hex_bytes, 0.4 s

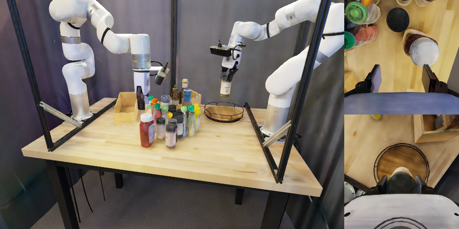R 314 261 1161, -19 98 -7, -35 0 94, 54. L -129 321 865, 0 100 0, -12 0 -99, 65. Camera 502, 0 39 92, 100 0 0

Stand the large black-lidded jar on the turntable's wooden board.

778866ABA7F4807805D9A8E799784F80180388B429
